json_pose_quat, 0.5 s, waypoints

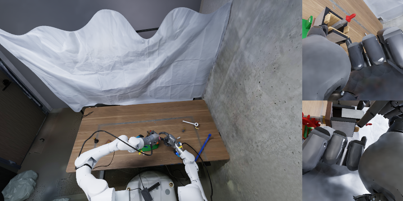R 448 -117 244, -6 95 30, -88 -19 44, 55, tips -76 -133 221, -75 -200 222, -31 -144 124, -10 -148 121, 4 -149 111. L 474 -37 238, 84 11 -53, 10 -99 -5, 42, tips -55 135 227, -53 189 229, -23 143 133, -4 147 129, 11 154 118. Camera -90 -40 1311, 67 -1 -75, -6 -100 -3
{"right": {"position": [0.448, -0.117, 0.244], "rotation": [0.396, -0.322, 0.496, 0.702], "gripper": 0.055, "thumb": [-0.076, -0.133, 0.221], "index": [-0.075, -0.200, 0.222], "middle": [-0.031, -0.144, 0.124], "ring": [-0.010, -0.148, 0.121], "little": [0.004, -0.149, 0.111]}, "left": {"position": [0.474, -0.037, 0.238], "rotation": [0.047, -0.875, -0.033, -0.481], "gripper": 0.042, "thumb": [-0.055, 0.135, 0.227], "index": [-0.053, 0.189, 0.229], "middle": [-0.023, 0.143, 0.133], "ring": [-0.004, 0.147, 0.129], "little": [0.011, 0.154, 0.118]}}

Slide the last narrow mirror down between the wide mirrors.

{"right": {"rotation": [0.396, -0.323, 0.496, 0.702], "gripper": 0.058, "ring": [-0.010, -0.148, 0.122], "little": [0.004, -0.150, 0.111]}, "left": {"position": [0.473, -0.037, 0.235], "rotation": [0.045, -0.874, -0.034, -0.482], "gripper": 0.046, "thumb": [-0.055, 0.134, 0.228], "little": [0.011, 0.155, 0.117]}}
